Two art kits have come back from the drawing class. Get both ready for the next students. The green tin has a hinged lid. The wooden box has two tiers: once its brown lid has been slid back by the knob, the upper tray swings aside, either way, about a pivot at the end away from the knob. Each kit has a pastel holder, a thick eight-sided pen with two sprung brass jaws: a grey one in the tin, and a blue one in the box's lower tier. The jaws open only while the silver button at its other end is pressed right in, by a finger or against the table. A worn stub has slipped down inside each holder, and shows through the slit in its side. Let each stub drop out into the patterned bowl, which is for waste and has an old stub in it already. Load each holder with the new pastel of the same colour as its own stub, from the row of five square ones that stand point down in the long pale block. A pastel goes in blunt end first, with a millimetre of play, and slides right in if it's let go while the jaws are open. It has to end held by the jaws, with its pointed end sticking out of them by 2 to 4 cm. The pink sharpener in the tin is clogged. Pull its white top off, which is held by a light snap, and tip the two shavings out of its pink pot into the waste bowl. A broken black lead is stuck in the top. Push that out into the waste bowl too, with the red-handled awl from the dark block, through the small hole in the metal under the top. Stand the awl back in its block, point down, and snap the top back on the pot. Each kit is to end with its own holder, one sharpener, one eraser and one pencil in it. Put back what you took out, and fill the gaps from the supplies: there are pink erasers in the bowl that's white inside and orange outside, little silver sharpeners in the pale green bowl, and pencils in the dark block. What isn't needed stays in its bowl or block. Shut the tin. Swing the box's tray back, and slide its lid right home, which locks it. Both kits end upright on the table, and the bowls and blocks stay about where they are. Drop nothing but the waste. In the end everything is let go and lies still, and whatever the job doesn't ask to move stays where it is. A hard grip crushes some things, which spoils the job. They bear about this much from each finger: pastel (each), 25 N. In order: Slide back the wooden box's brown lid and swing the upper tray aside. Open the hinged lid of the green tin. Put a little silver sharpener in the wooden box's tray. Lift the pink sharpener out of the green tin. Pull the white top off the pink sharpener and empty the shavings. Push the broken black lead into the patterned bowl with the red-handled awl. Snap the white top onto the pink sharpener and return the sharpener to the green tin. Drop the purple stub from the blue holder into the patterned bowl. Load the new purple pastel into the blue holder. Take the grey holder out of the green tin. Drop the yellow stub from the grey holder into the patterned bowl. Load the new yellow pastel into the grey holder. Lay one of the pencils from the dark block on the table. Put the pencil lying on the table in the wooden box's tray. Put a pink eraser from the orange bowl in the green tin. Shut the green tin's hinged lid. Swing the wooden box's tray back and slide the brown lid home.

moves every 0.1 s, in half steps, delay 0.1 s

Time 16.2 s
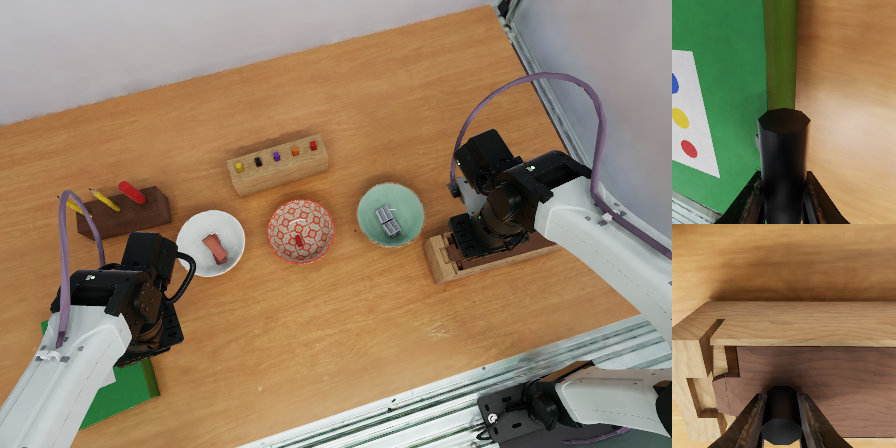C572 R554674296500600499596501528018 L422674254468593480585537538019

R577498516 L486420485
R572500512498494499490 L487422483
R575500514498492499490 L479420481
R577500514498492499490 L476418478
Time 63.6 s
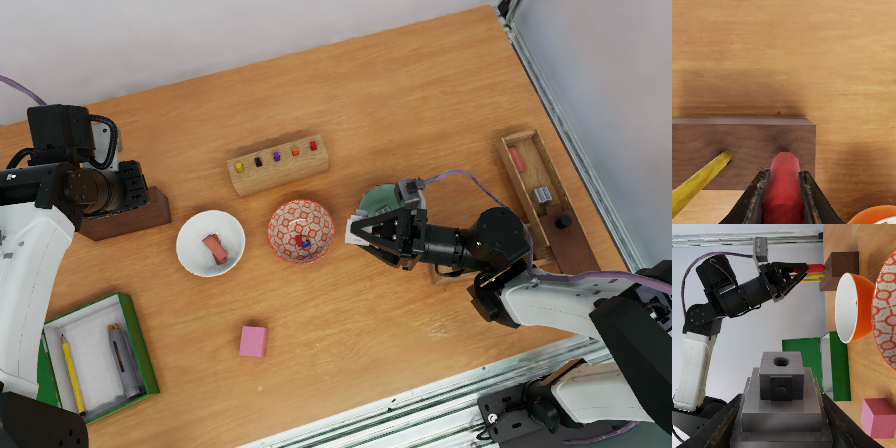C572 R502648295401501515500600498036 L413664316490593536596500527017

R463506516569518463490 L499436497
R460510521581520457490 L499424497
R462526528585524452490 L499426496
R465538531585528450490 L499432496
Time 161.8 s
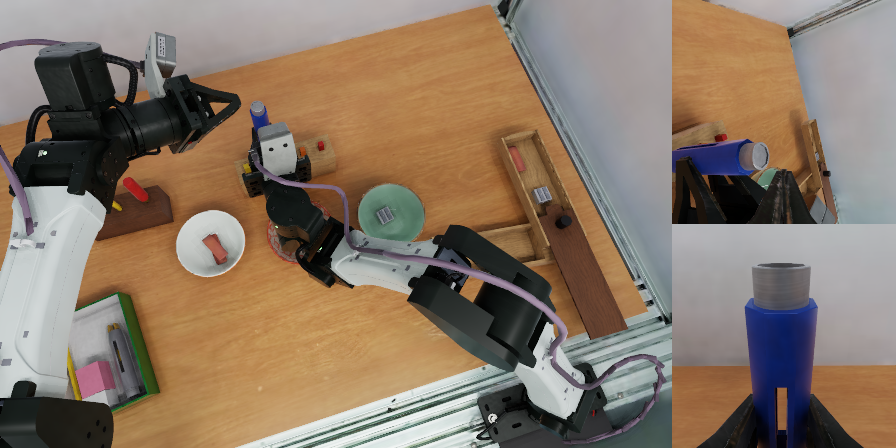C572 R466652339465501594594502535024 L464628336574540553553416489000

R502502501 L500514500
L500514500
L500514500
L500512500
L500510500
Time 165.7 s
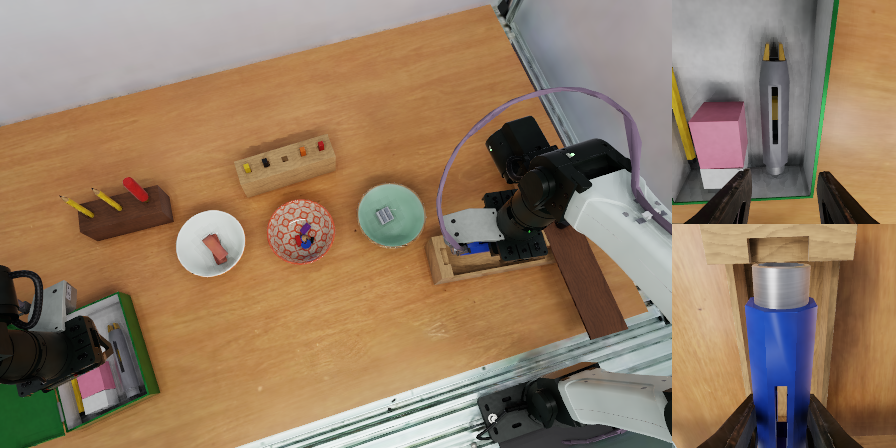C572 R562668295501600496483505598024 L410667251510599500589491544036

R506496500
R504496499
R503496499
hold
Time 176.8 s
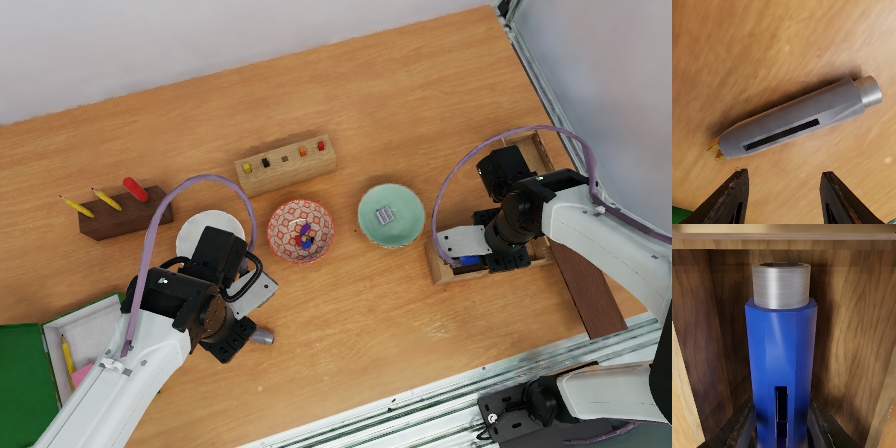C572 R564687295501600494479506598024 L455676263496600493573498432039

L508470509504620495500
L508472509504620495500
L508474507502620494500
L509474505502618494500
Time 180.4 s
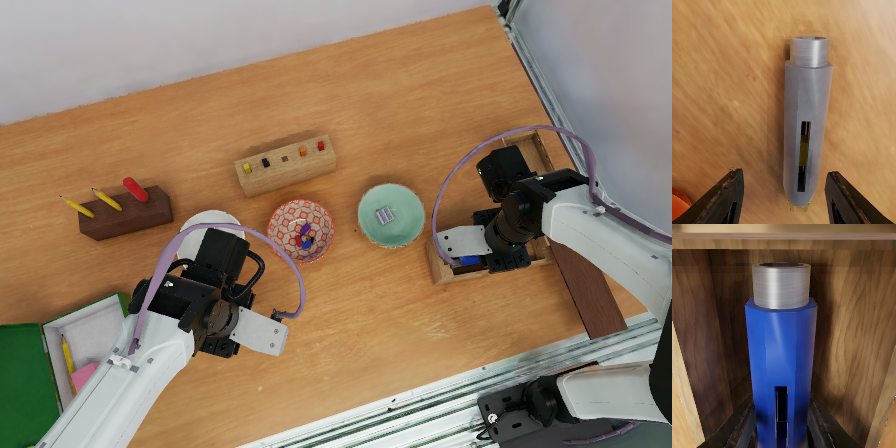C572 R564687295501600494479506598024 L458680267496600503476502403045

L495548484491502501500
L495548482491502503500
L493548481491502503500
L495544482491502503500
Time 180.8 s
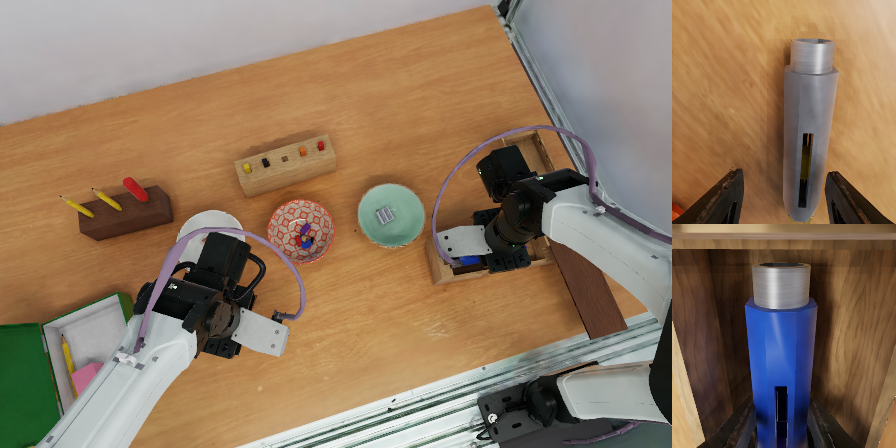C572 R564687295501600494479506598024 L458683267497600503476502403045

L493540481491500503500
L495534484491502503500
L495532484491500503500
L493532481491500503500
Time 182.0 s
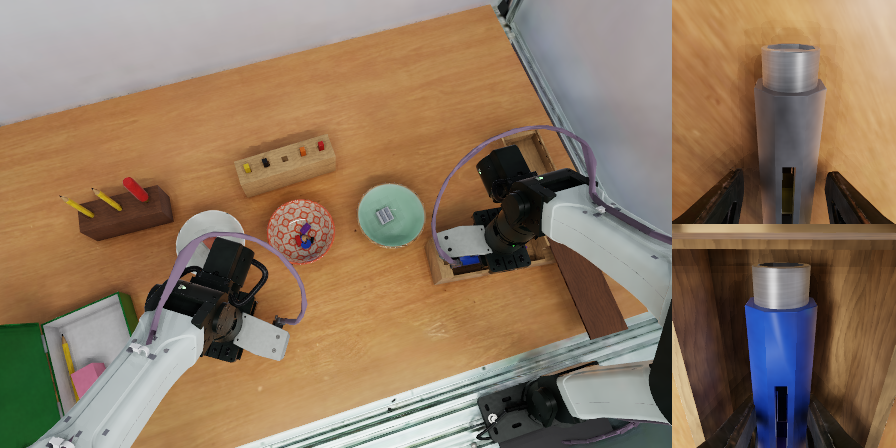C572 R564687295501600494479506598024 L457688264495600499476498403040

R500500500500500500508 L498498499500500500480
L501498498500502500492
L501498498500502500492
L500498500500502500492
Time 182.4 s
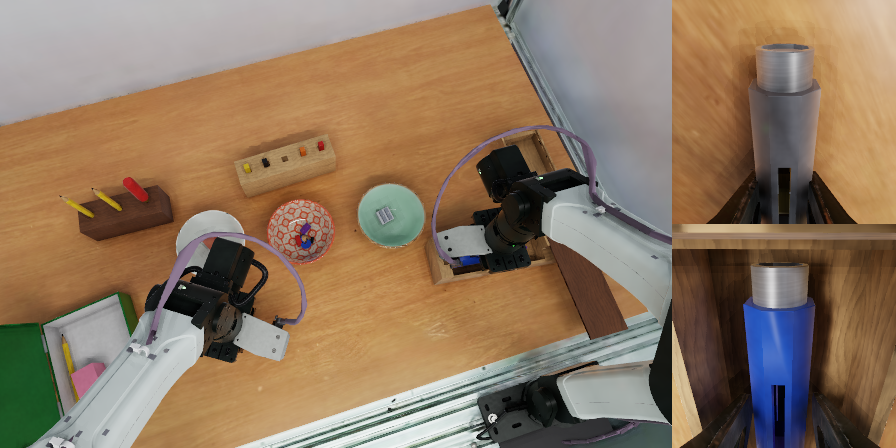C572 R564687295501600494479506598034 L457688264495600499475498403023

hold
R500496500 L500484500
R500494500 L500470500
R500462500 L508446513516488503490
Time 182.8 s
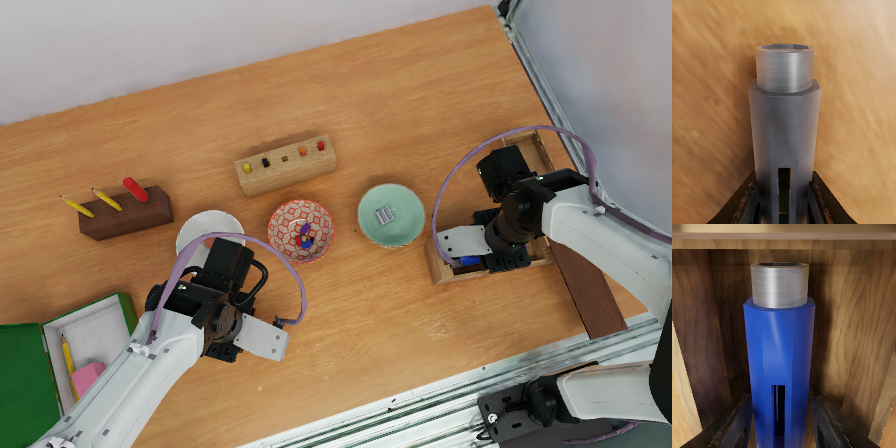C572 R564687295501600494479506598034 L457688264495600499475498403023

R499430502 L516422530534476505490
R496400505 L526406557558458504490
R493384510 L534402572575446503490
R467390506507522511500 L531416579581436497490
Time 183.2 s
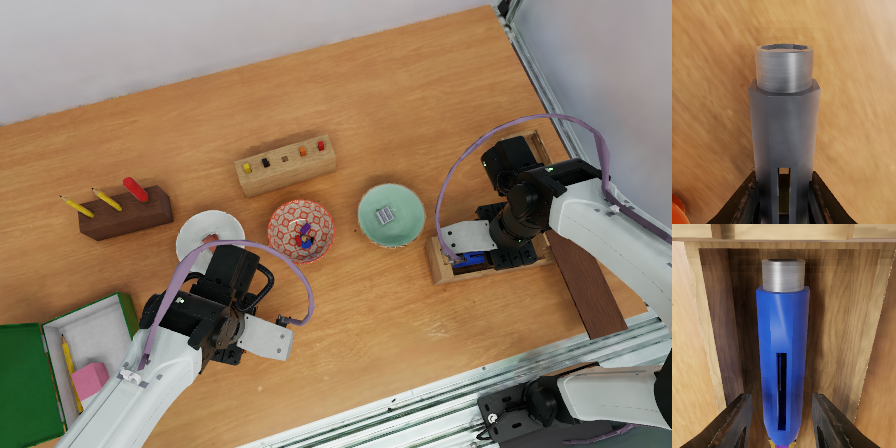C572 R564679296500600494479506598034 L459680267493599511481510402023

R441402500508544521500 L526430582585428490490
R412412499506566533500 L524432588588426482490
R386412503507578544500 L526422596592424475490
R374410512504586552500 L530414602594424463490
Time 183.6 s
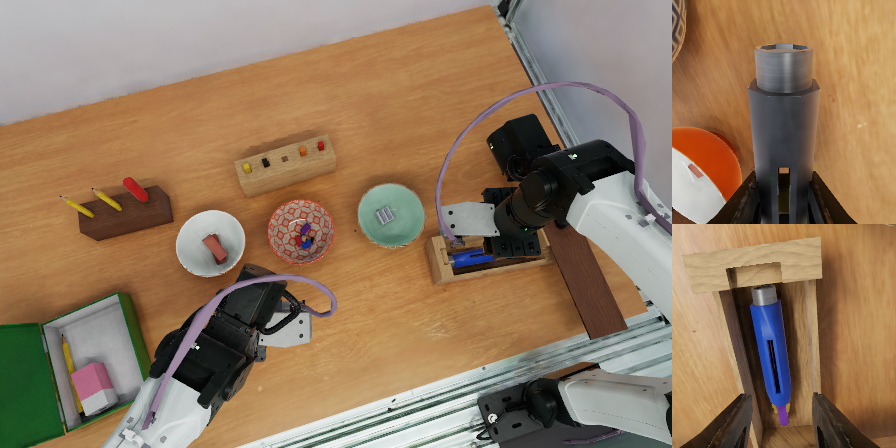C572 R557666296493600499496501600034 L464673273487591540505541409023

R366408518503592558500 L530408602597426451490
R363406521494592563500 L528406597597428445490
R357400528489590568500 L528400595599430439490
R353394533483586572500 L533394595599434433490
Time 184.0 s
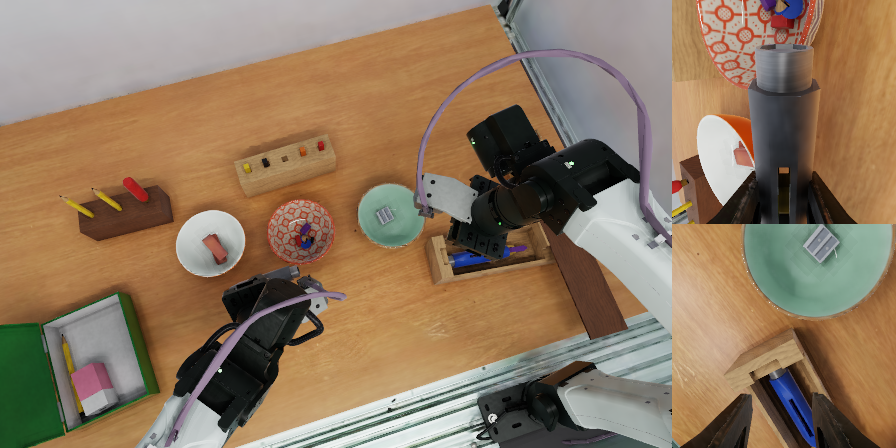C572 R540656297474596505534504594034 L468668283483574565535566434023

R350390534478584575500 L531396592597436426490
R347390533467576576467 L529408587593440421490
R345390532458572577467 L525414579590444417490
R344390534452564577483 L525412573591446414490
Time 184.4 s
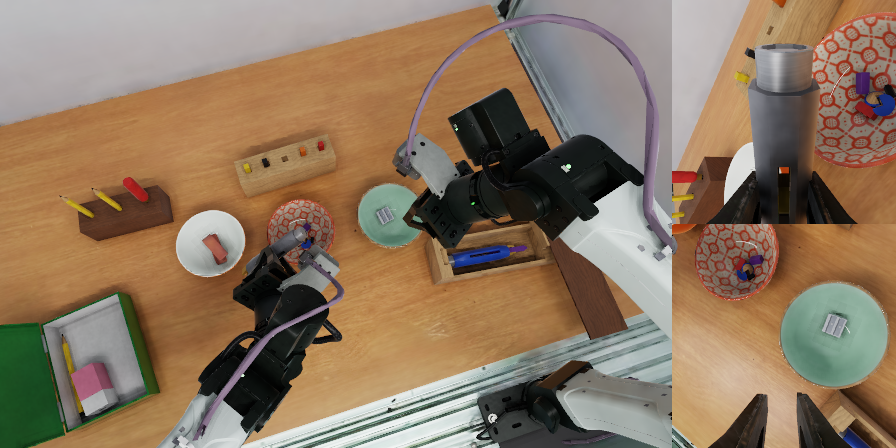C572 R521644299450586511562527574009 L473660293481551584565571472023

R347394531446560577500 L522408568592448410490
R344392528438550575500 L523406564589452405490
R340386528434544575500 L523402564589456400490
R358414524447530561500 L523406560584462403490
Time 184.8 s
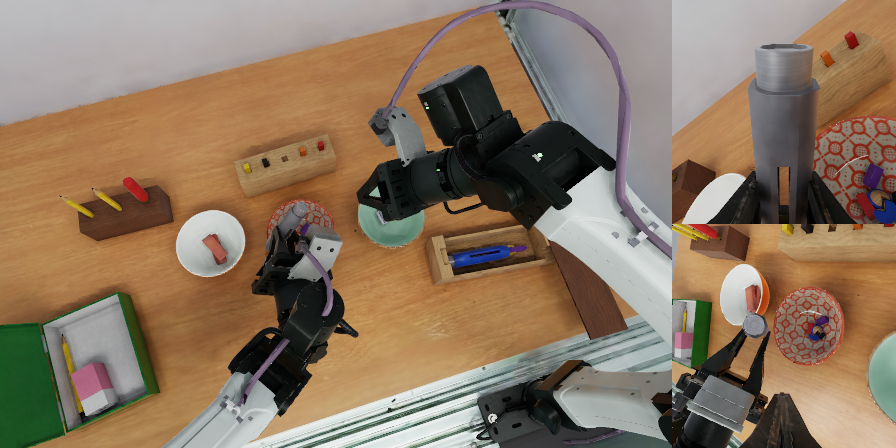C572 R501633303430571508567561542000 L477658301475531592586551506023

R383446519464518547500 L520416550580466408490
R415478510481510532500 L509448530561474429490
R431494512494504525500 L503474516546482450490
R446498510500502519500 L499480508532488464490
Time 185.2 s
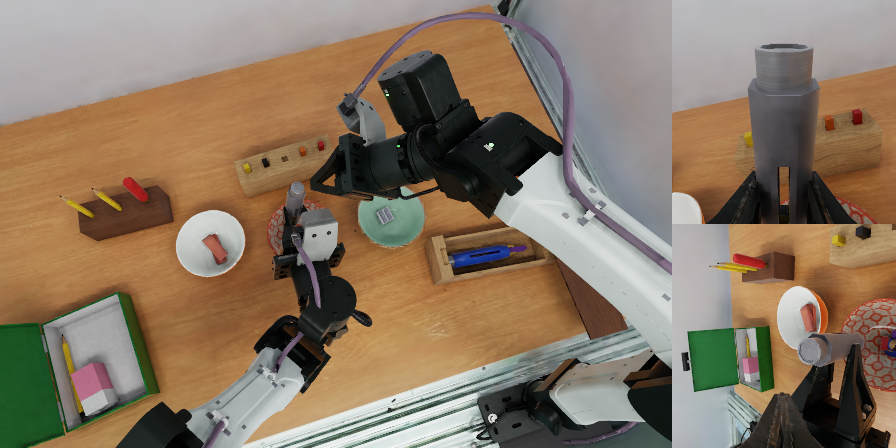C572 R487630305420560504560578520000 L480655308470515594594520527023

R456504507501500515500 L500478506528492471490
R464498507502498513500 L501472504522492476490
R471492505505498512500 L501470503522494478490
R475488507505498512500 L501470503519494481490
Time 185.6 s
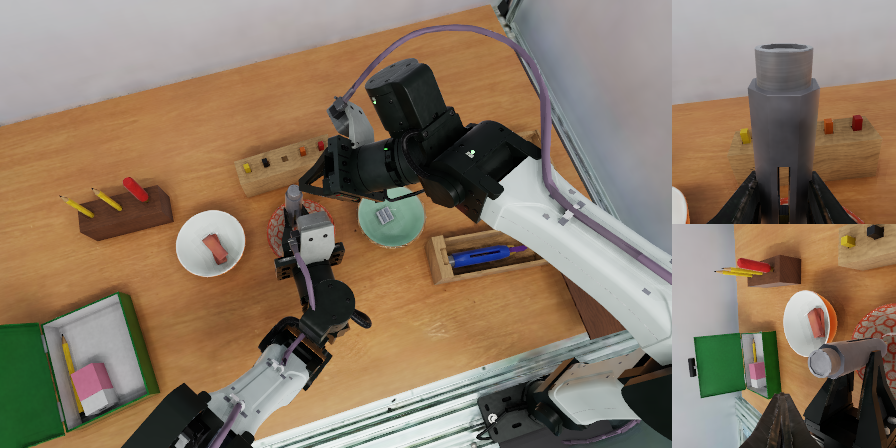C572 R484632306419558504558579518000 L479657308469511594595513530023

R475488505505498512500 L501472503516494482490
R478490503505498510500 L501474503516494484490
R479490502505498510500 L501474503516496484490
R480490502503496509500 L503476503513496485490
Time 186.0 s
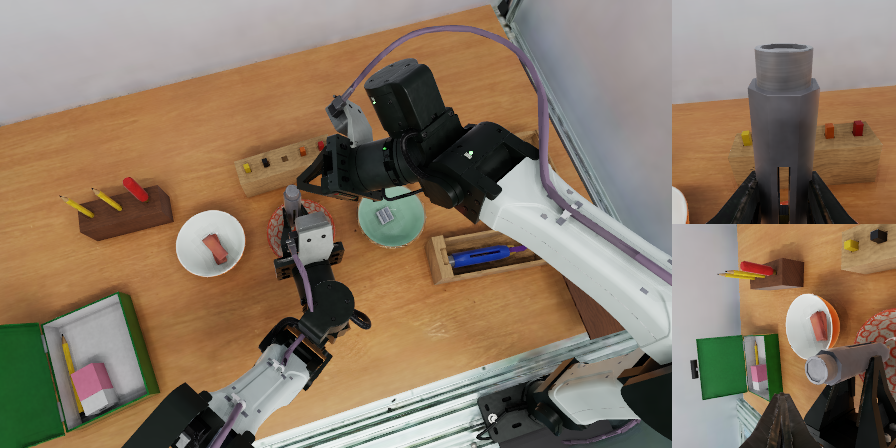C572 R483631306418557505557580519000 L479656308468510594595510531023

R485492501502498507500 L503480503510498489490
R491494503 L503484503507498492490
R496494501 L501492503
R498494499
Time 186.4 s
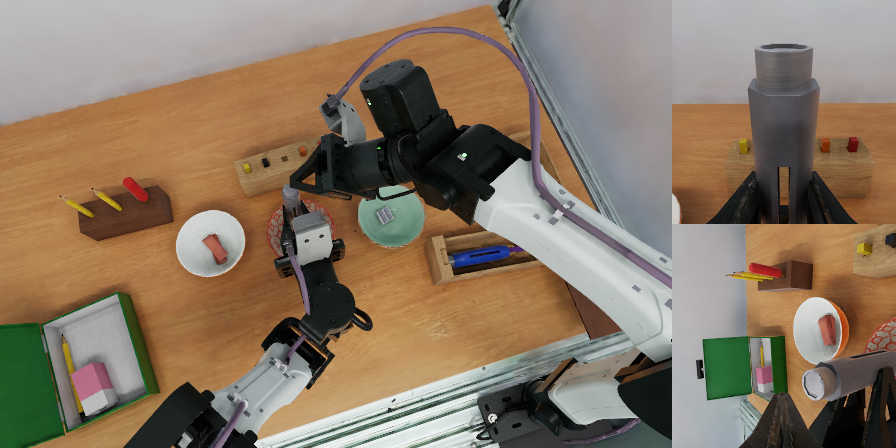C572 R481631306416554505554582520000 L480653309467506594594503533024

R500496500
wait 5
R496516501 L500508500500504500490
R489534501 L500514500501508498490
R485550501 L500520500501508498490
R483560501 L499526497501506498490
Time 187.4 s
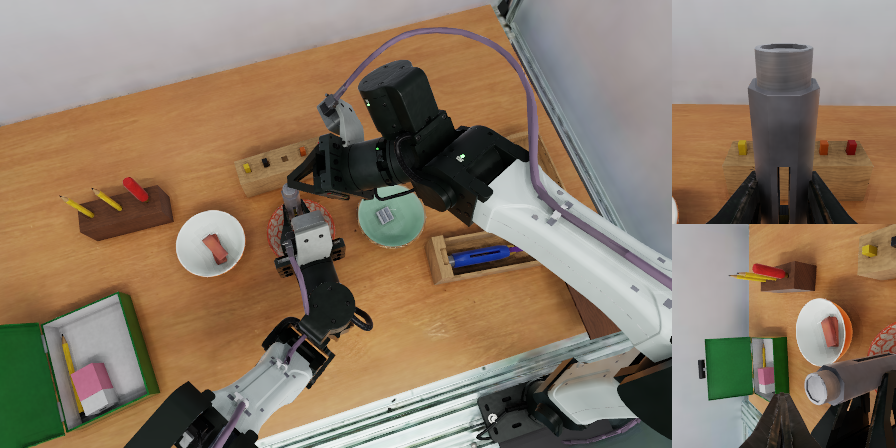C572 R480632306416553505553582521000 L480653309468506594595501532024

R486552504 L499526496
R491540508 L497518495
R495530509 L496508494
R499528508 L496500494
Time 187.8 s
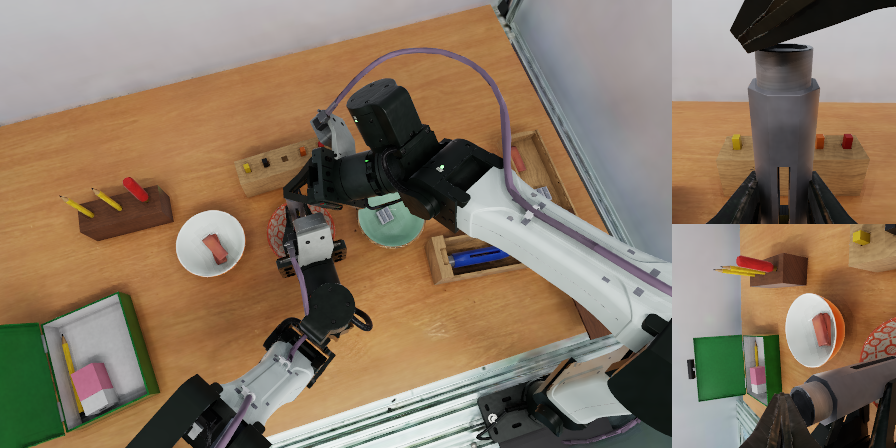C572 R478638305416554503553582520000 L481656309469506595595501531024

R503528505 L496500494
R505534504 L496498494
R508538502 L496496494
R511542504497504495500 L494494494
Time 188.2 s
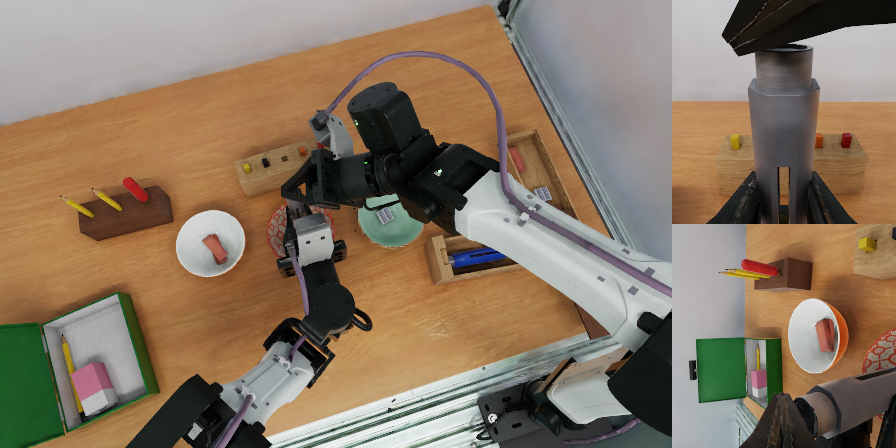C572 R477639306414551504551583522000 L481656309469506595595501531024

R514546502498504493500 L494490494
R514544502496504492500 L494488494
R514540502497504491500 L496484494
R514536502495504490500 L496482494
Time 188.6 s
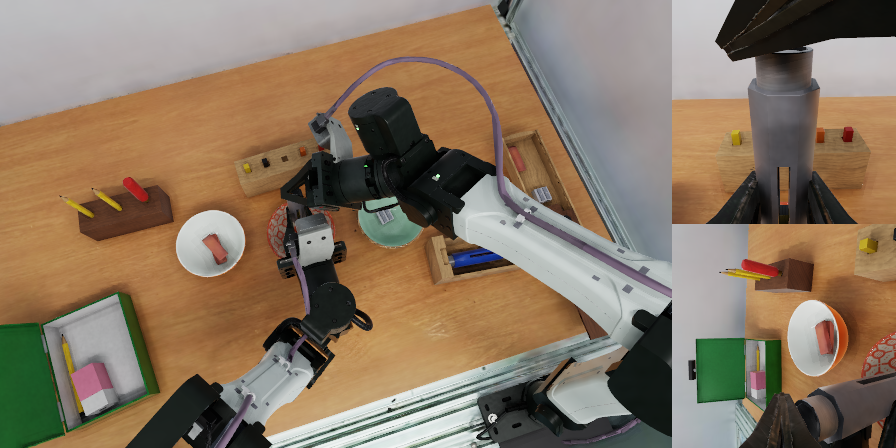C572 R477640306414550504550584523000 L481657309469508595595503531024

R514536502495504490500 L495482496
R514536502495504490500 L493482496
R514536502495504490500 L493482496
R514536502495504490500 L495480496
R512530502496504492500 L495478496506500496490
R510524501496502492500 L494474498506498496490
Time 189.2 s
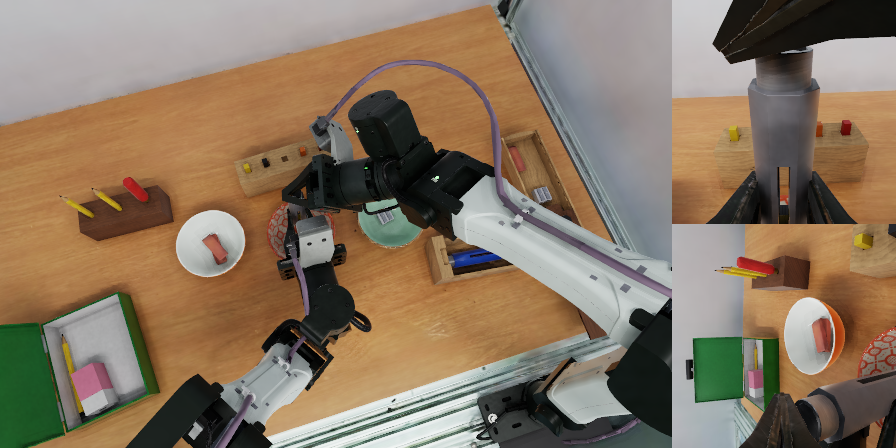C572 R477642305414551504550583523000 L481658309471509595596505529024

R508520501498502493500 L494472498506498494490
R507518498498502493500 L496470501508498494490
R507518498497502495500 L496470501509496492490
R506518500497502495500 L495470503509496492490
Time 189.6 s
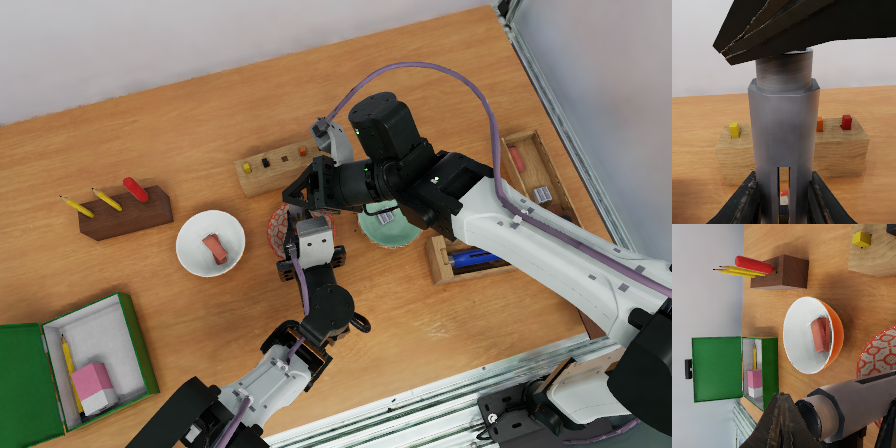C572 R477642305414551504550583522000 L481659308472510595596506528024

R506516500497502495500 L496470501509496492490
R507516498498502493500 L496472501509496492490
R507516498496502492500 L497476501509498492490
R508516501496502492500 L497480503508498494490
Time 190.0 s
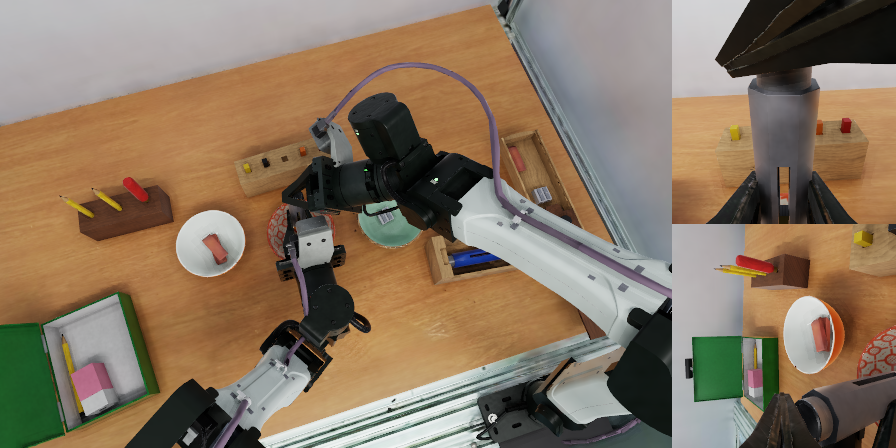C572 R477642305414551503550584523000 L481658308472510595596505528024

R508516501496502492500 L497482503508498494490
R508516501496502492500 L497482501508498494490
R508516501498502493500 L497482501508498494490
R508516501498502493500 L497484501508498496490
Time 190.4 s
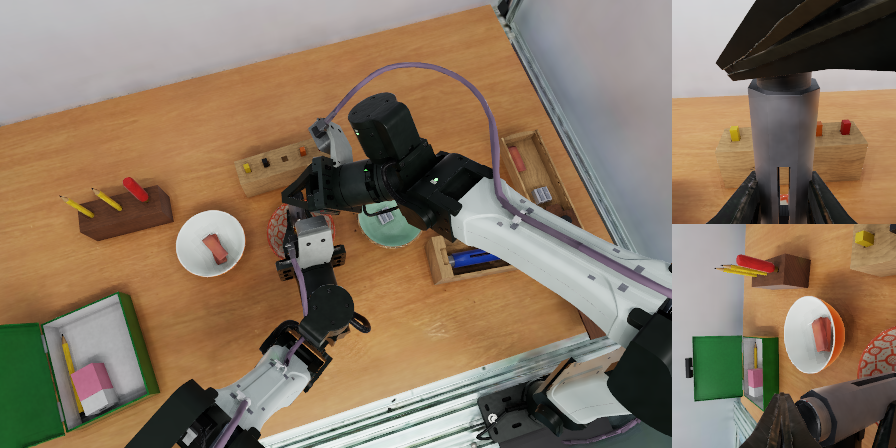C572 R477642305414550503550584523000 L481657308472509595596504528024

R508516502498504493500 L497486501505498497490
R510518503496504492500 L497490501
R510518503496506492500 L497492501
R511520504497506491500 L499494502
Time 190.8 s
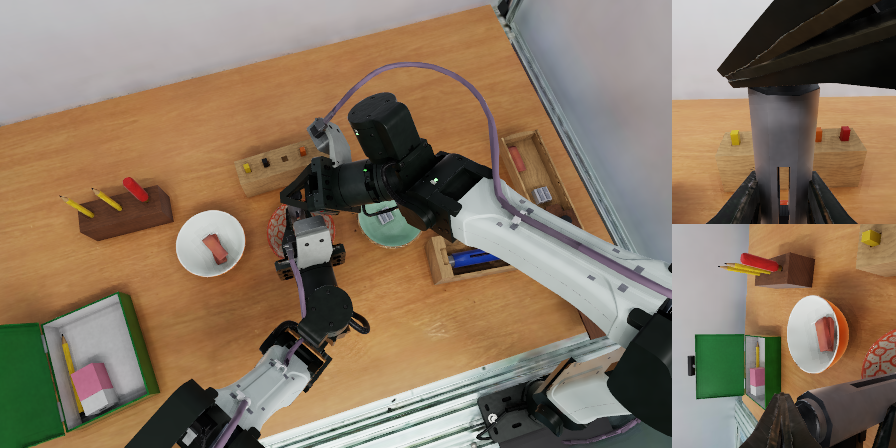C572 R477642305413549503548584524000 L481656308471508595596502529024

R511520504497506491500 L499496502
R513522504495506490500 L499496502
R513522504495506490500
R513522504495506490500
R513522504495506490500
R513522504495506490500
R513522504495506490500
R513522504495506490500
R501510517495506490500 L489486513
R488500530495506490500 L477474526
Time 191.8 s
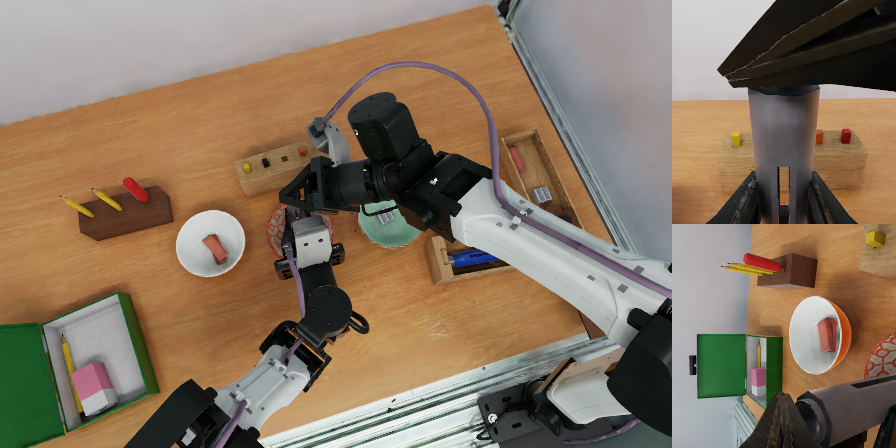C572 R476641305413549503548584525000 L480656308471507595596502529024

R478490541495506490500 L467466538
R474496548494508487500 L463472545
R477514553490508484500 L466490548492504504490
R477528558487510481500 L465504550490504505490
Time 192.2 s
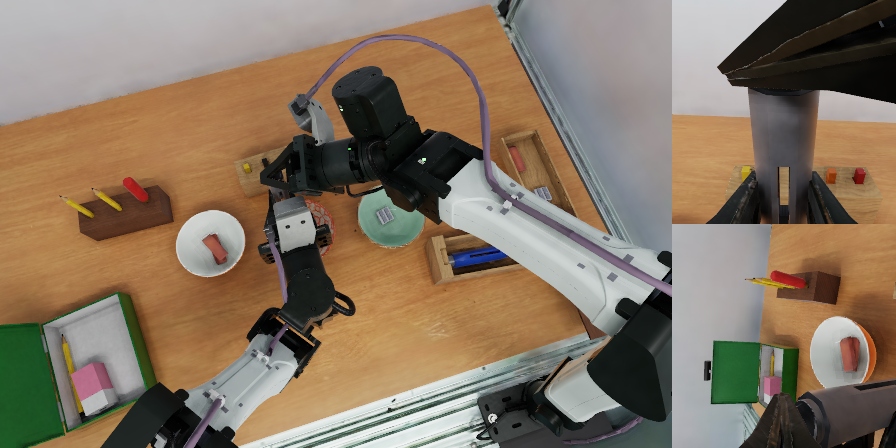C572 R470633309411545503544585528000 L474647314469504595595498532024

R474540563487510481500 L463516555489506507490
R473546565487510481500 L462522559489506507490
R472550569489510482500 L461524561490508505490
R477554566490512480500 L467528559490508505490
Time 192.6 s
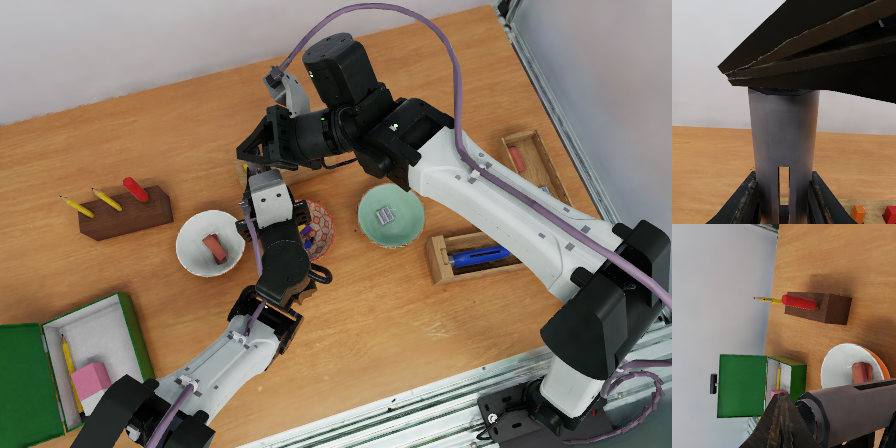C572 R462630317411545502543586528000 L466645321467504594594498533024

R489562555488512479500 L480536548491508503490
R497568549486512477500 L488542543491508503490
R502572545486514477500 L493546540491508503490
R502574545486514477500 L493546540491508503490
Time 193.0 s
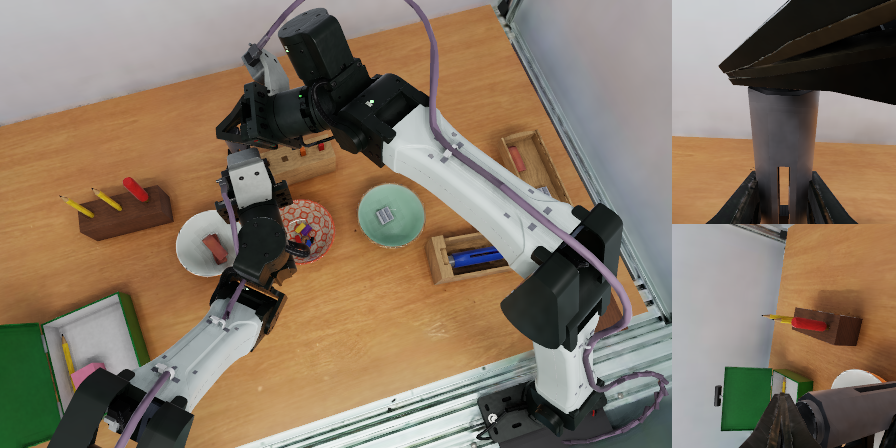C572 R455628323410543501542586529000 L459643327467504594594499533024

R506574542486514477500 L497548537491508503490
R509574538486514477500 L500548534491508503490
R514574534486514477500 L505546529491508503490
R517578531486514477500 L509552526491508503490
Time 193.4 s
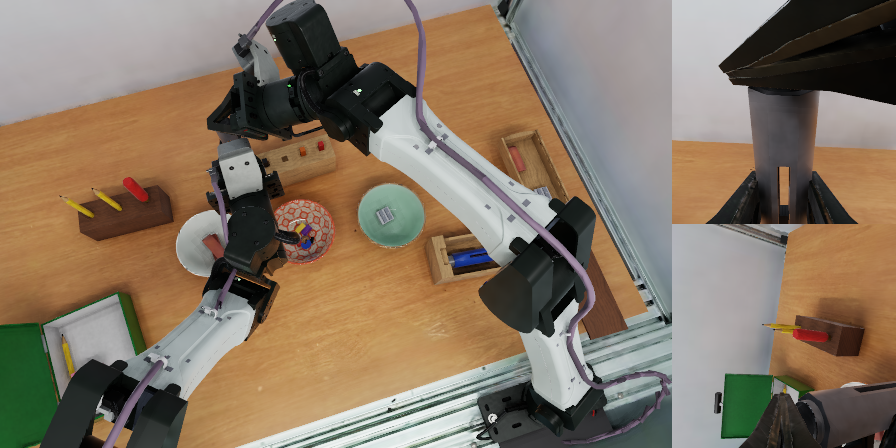C572 R452628326410543501542586529000 L456643330467504594594499533024

R517582531486514477500 L509556526491508503490
R515588532486514477500 L509562526491508503490
R516588530486512477500 L507562525491508503490
R517582526486512477500 L508556521491508501490
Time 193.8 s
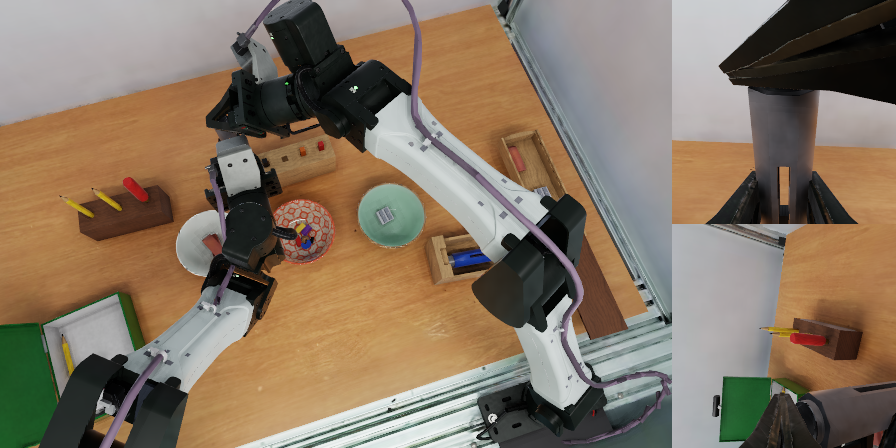C572 R452630327410544501542586529000 L456644331467505594595499533024

R520574523488512477500 L511548518493508502490
R520568521488512479500 L513540517494508500490
R521566519488512479500 L513540517496508501490
R521566519490512480500 L513540517496508501490
